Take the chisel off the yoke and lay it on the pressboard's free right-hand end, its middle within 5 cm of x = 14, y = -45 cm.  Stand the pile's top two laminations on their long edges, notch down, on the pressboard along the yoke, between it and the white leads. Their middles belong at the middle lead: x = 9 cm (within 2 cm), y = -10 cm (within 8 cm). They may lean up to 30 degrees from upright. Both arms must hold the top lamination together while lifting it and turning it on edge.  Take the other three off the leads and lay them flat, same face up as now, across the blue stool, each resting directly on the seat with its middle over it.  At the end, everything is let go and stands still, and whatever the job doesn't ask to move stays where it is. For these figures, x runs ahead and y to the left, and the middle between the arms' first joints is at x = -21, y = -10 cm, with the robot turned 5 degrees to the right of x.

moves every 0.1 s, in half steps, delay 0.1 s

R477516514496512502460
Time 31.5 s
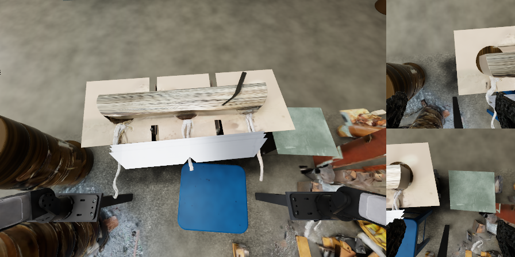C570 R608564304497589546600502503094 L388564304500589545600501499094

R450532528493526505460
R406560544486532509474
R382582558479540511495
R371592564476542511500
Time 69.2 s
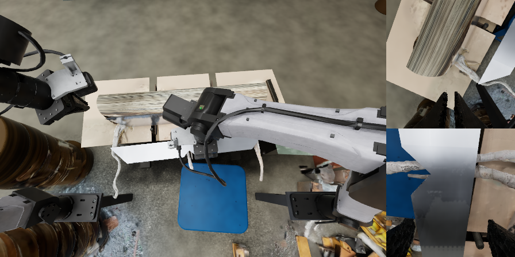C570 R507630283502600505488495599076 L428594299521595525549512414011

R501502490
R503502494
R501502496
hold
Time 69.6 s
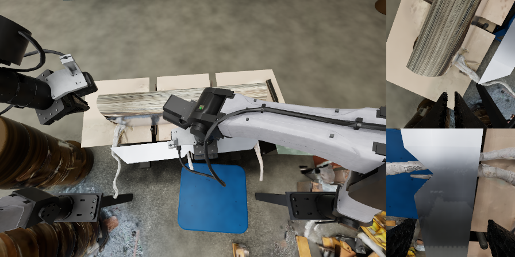C570 R507630282502600504490497599076 L428594299521595525549512414011

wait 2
R498514496497498500500
R495526490494498500500
R497532492
R497532494
R499524499
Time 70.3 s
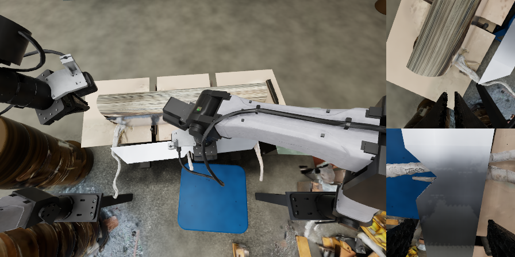C570 R508633281503600501490500599076 L428594299521595525549512414011

R499520499
R497516500
R496512502
R496510502
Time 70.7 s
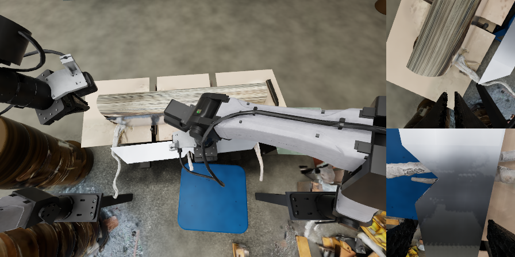C570 R508634281503600500490500599076 L428594299521595525549512414011

R496508502
R496508502
R497506500
R497504500
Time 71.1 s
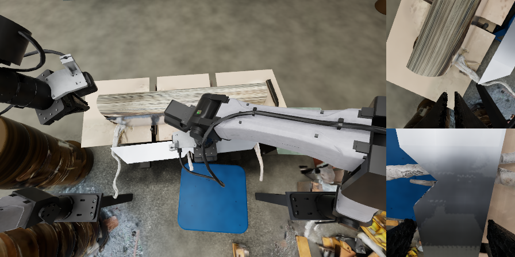C570 R508635281502600501490499599076 L428594299521595525549512414011

hold
hold
hold
hold
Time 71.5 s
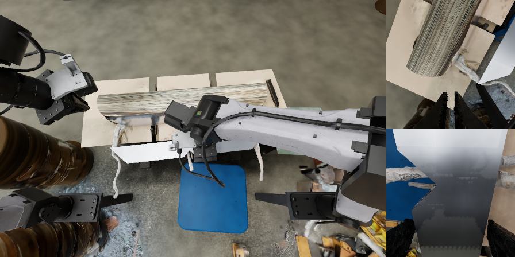C570 R507635281502600501490499599076 L428594299521595525549512414011

hold
R501498501500498500470
R501498501499498499470
R500498500500498500483
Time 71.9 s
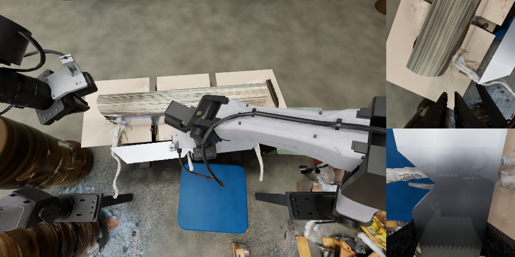C570 R507635281502600501490499599059 L428594299521595525549512414011

R500498500500500500487
R500498500499500499487
R500498500500500500487
R511460494497500494490
R519424488495502490490
R514380458500502494490
